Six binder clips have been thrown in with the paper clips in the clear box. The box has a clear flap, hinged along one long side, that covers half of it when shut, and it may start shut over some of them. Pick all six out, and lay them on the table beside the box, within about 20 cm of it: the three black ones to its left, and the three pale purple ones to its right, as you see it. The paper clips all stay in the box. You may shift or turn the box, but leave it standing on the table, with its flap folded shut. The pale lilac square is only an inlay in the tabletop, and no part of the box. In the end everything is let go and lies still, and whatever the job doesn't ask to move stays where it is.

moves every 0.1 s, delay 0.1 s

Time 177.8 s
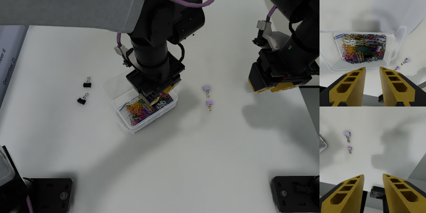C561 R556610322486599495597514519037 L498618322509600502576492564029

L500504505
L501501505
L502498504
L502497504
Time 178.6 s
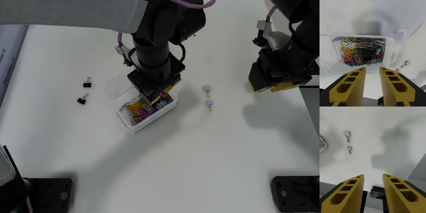C561 R556610322486599495597514519037 L498619324508600503576492565029

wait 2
L497505499499500502500
L494511499499500505500
L493515498498500506500
L493517497497500506500
L494515496497501505500
L495513496497501504500
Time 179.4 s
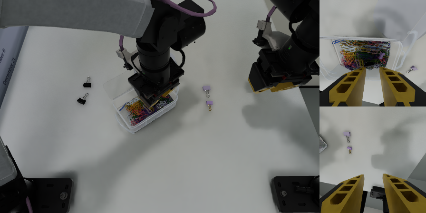C561 R556610322486599495597514519037 L497623323503600501576498565029

L495511496497501504500
L496510496497500504500
L496510497498500503500
L496509497498501503500
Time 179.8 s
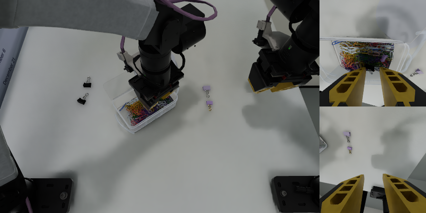C561 R556610322486599495597514519037 L496625323500600499576501565029

L496509497498501502490
L496509497498501502490
L497509498499500502491
L499509499
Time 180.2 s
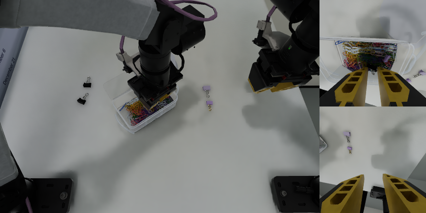C561 R556610322486599495597514519037 L495625322498600497576503565019

L500508500
L500507500500501500500
L500502502502501498500
L500496504503501497500
L501486505505501494500
L502476505507500492500
L502474504507501491500
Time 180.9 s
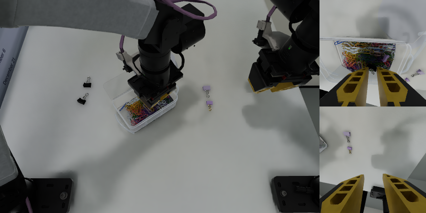C561 R556610322486599495597514519037 L496624323501600499576500565016

L501476501506501493500
L498486498503501496500
L496494496
L495498495
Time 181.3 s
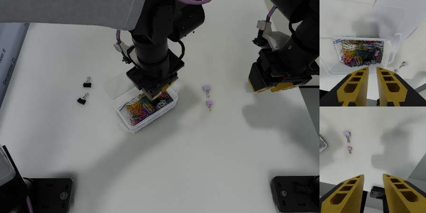C561 R556610322486599495597514519037 L497618325508600505575491565016

L495498495
L495497496
L496497496
L497496497
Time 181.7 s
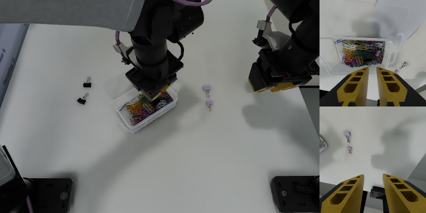C561 R556610322486599495597514519037 L497618325507600505575491565016

L498497498
L499499499
hold
hold
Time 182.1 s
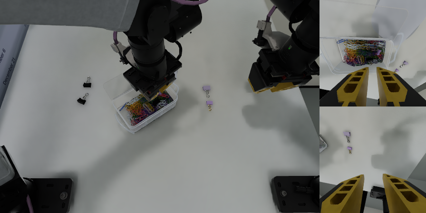C561 R556610322486599495597514519037 L496617324508600505576490565016

hold
L502505499499499501515
L504509499499498502515
L503514499498498503508
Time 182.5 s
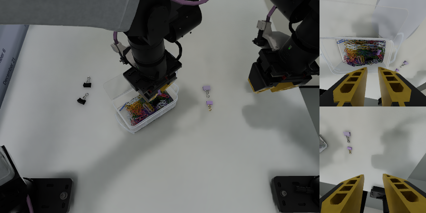C561 R556610322486599495597514519037 L496617324508600505576490565026

L502519499497498505500
L500520499497499505500
L500518499497499505500
L501512500498499503500
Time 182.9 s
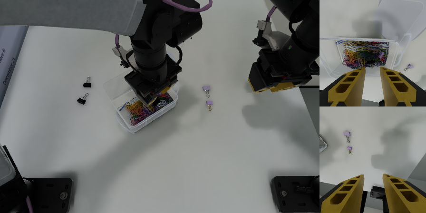C561 R556610322486599495597514519037 L496621324505600503575494565030

L502509500
L502507500
L503507500
L503506500
L503506500
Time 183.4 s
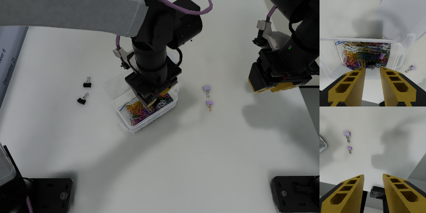C561 R556610322486599495597514519037 L495622324504600502576496565030

L503505501
L503501502
L502498502
L501498501
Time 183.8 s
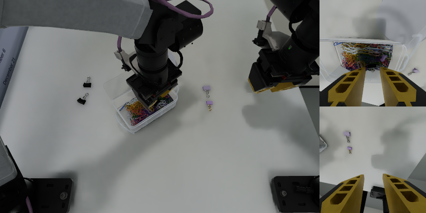C561 R556610322486599495597514519037 L496624324503600501575498566030

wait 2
L502500498499500499500
L504502495497500498500
L504505495496500499500
L502509494496500500500
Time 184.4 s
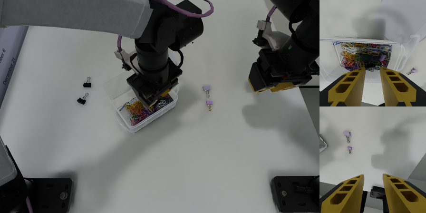C561 R556610322486599495597514519037 L496624324503600501575497567030

L501512494495500501500
L500514493495500502500
L500510494496501501500
L501506495497501500500
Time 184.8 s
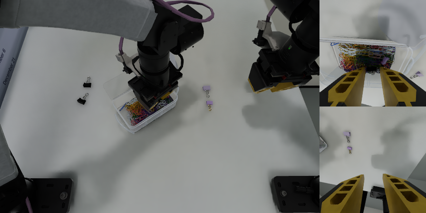C561 R556610322486599495597514519037 L496626323501600499574500567030

L501505495497501500500
L501505495497501500500
L501505495497501500500
L501505495497501500500
L501505495
L500505495
L500505495498500500490
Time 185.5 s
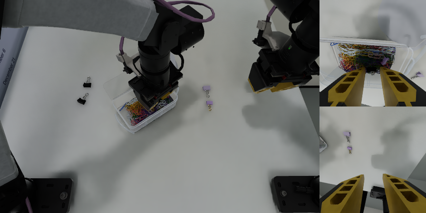C561 R556610322486599495597514519037 L496626324500600498574501567030

L500505495498500500490
L501505496498501499494
L502505497
L502505497
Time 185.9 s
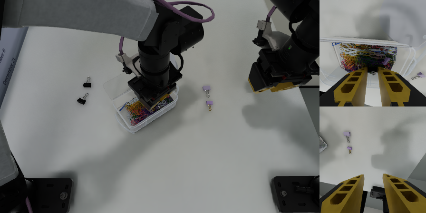C561 R556610322486599495597514519037 L495626323500600497574502567021

L502505497
L501505497499500499493
L501505497499500499493
L501505497499500499495
L501505497499501499495
L501505497499501499495
L501505497498501499505
L501505497
L501505497
L501505497
L501505497
L501505497
L501505497
L501505497
L501502498499500499500
L502498500500500498500
L502493501501500496500
L503488503502501495500
L503480504504501493500
L504471504506501490500
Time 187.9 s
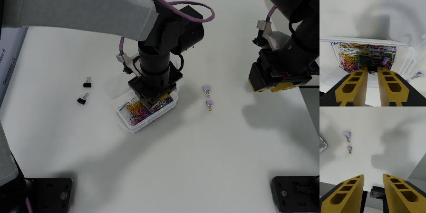C561 R556610322486599495597514519037 L496626323501600498574501567019

L503468503506501490500
L501469503505500491500
L500478502504500494500
L497486501502500497500
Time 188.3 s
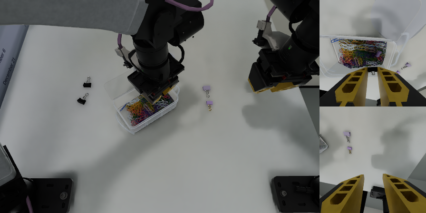C561 R556610322486599495597514519037 L498620324509600502575492566019

L496490501
L496490501
L496490501
L496490501
L496491501
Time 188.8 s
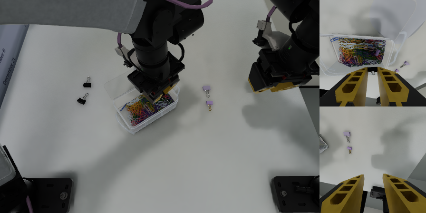C561 R556610322486599495597514519037 L498619324510599502575491566019

L496493501
L497498500
L497501499
L498501499
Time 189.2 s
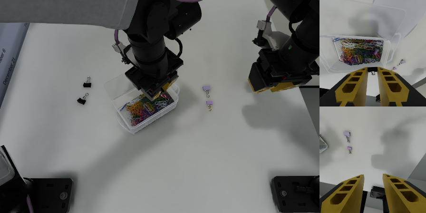C561 R556610322486599495597514519037 L498617324512599504574489566019

L499501499
hold
hold
hold
R496500501501496500486 L494497500501503500500
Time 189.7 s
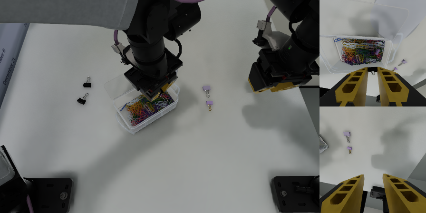C561 R556610322486599495597514519037 L497617324511599503575489566019

R491500501502491500486 L487493499501506500500
R477501504504479500492 L468484497502514500500
R464502507507467500500 L454476496502521499500
R450502511511454500500 L435478493502530499500
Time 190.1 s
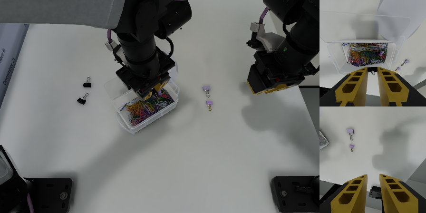C561 R552610321487599493595514529024 L491615324511599504579489561019

R443501514513446500500 L425484490502537499500
R439500516515441500500 L419497487502542500500
R438501518515439500500 L420505486501545501500
R439502517515437500500 L435523488501542500500
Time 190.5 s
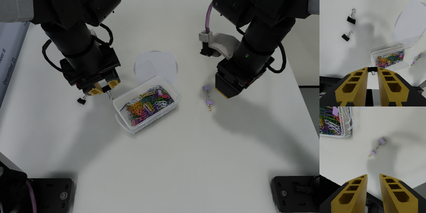C561 R534611323490599496566510574024 L464610321512599504592487537019

R438502516515436500500 L448538490501539499500
R440503515515435500500 L474549495502530498500
R442503514515434500500 L493551504504520497500
R451505512515437500500 L506539513506513496500
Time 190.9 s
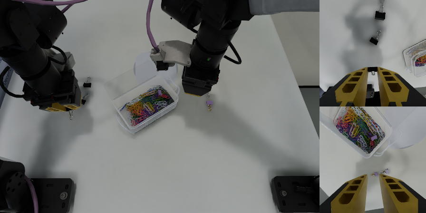C561 R514612327489599502510499600024 L445622315510599496599491511019

R459506510514439499500 L509528516507508496500
R466511508510454497500 L509513517507504496500
R468515508506467495500 L509506514506503496500
R478519507502481494500 L507503510503502497500
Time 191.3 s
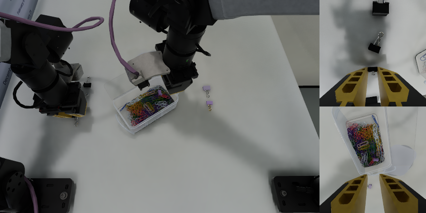C561 R501615330488599507458489590024 L446630316511599499599489503019

R489521504500489493500 L506503506501501497500
R499514501500494495500 L505503504
R501508499500496496500 L505503503
R500503498500497498500 L505503503
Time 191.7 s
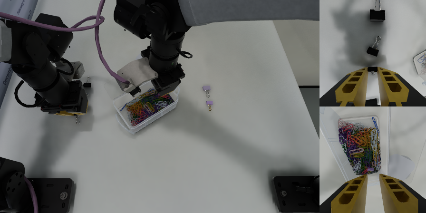C561 R497620332491599507449490585024 L446630317512599500599488502019

R500502497500497498500 L504502502
R499502497500497499500 L503502502
R499502497500497499500 L502502502
R499502498 L502501502
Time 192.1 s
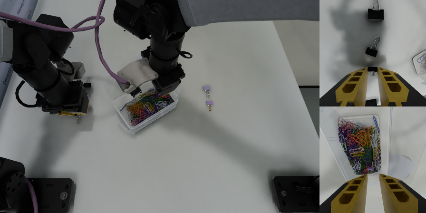C561 R497620332492599507448489585024 L447631317513599499599487502018

R500502499 L502501501
R501502499 L502501502
L502501502
L502501502
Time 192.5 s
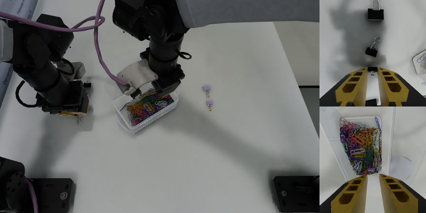C561 R497620331492599507446490584024 L447631317513599499599487502018

L502501502
R501504501500501498500 L502500501
R502507503501501497500 L502499502
R502510502500501497500 L502499502500500500521
R502510501500501497500 L502499502501500500521
R501507501 L502498503501500500513
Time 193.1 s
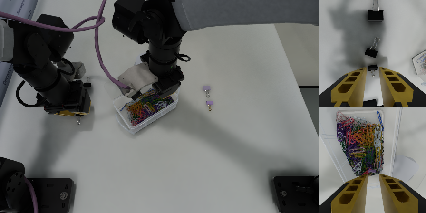C561 R497623331495600507446492584024 L447631318513599499599487502032

R501506501499501499500 L502497502
R500503501 L501492502
R499502501 L500487502
L498473502
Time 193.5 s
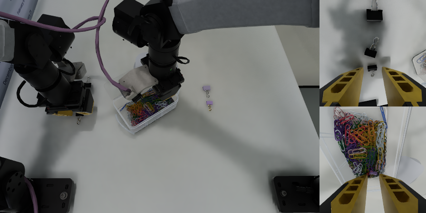C561 R498625331497600506446493584024 L447631317513599499599487501038

R499499502 L497460503
R499499502 L495451502
R499499502 L494450498
L493461493
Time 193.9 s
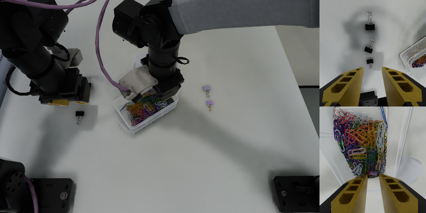C561 R498625331497600506446493584024 L447620320514599503599486500038

L493472491496500501500
L494485490496500501500
L495491493
L496493496
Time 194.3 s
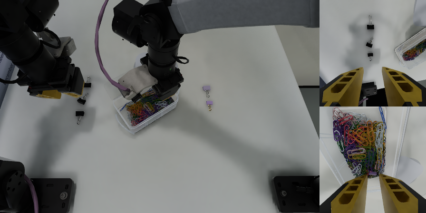C561 R497625331497600506446493584024 L446613319513599500599487501038

L497493499
L498493501
L499493502
L499494502
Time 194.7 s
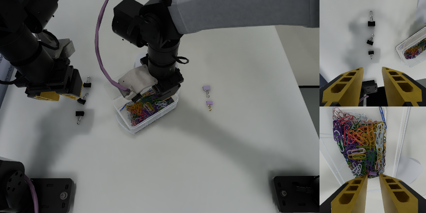C561 R497625331497600506446493584024 L446612318513599499599487501038

L499496502
hold
hold
hold
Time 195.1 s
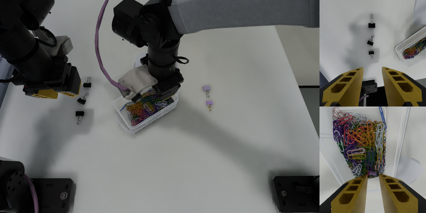C561 R497625331497600506446493584024 L445611318513599500599487501038

hold
R501502500500500499500
R503505500500500498500
R503508499500500497500
R504511499499500497500
R504508500
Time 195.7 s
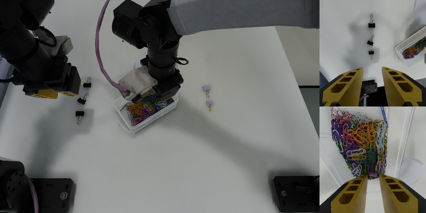C561 R498626331498600505446494584024 L445611318513599500599487501038

R503505500
R503505500500500498492
R503505500500499498492
R503505500500500498490
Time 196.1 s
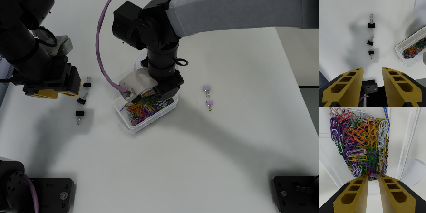C561 R498627331498600505446495584018 L445611318513599500599487501038

R503506499500500498493
R503506499500499498494
R504505499500500498494
R503505499499500498504
R503505499
R503505499
R503505498
R502505498
R502505498
R502502498500500499500
R502498498500500500500
R500493499501500501500
R499487499502500503500
R497479499504500504500
R495470499505500507500
R494466499506500507500
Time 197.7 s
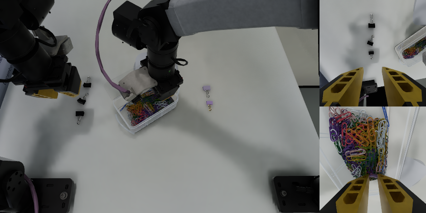C561 R498627331498600505446495584016 L445611318513599500599487501038

R494462499506500508500
R493465500506500508500
R495471499505500507500
R496476499504500505500
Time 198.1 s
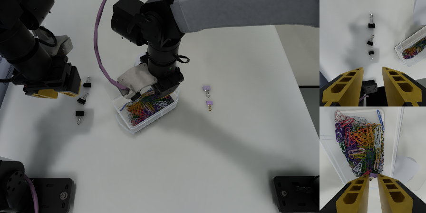C561 R497623331495600508446491584016 L445611318513599500599487501038

R496478499503500505500
R495478499503500505500
R495478499503500505500
R496480500503500505500
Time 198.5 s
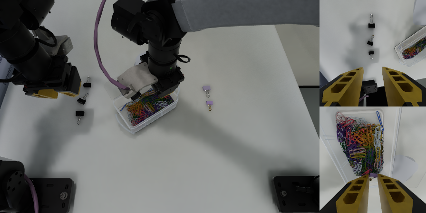C561 R497622331495599509446490584016 L445611318513599500599487501038

R497485500502500503500
R500493500
hold
hold
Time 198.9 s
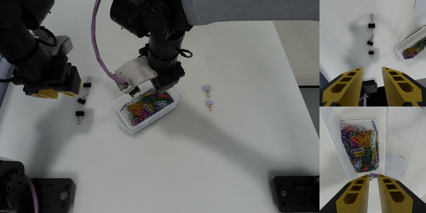C561 R496617331491599511447485583016 L445611318513599500599487501038

hold
hold
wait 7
R502498499499504500500 L502500502502504498468
R506495497498509500500 L504500504504508496468
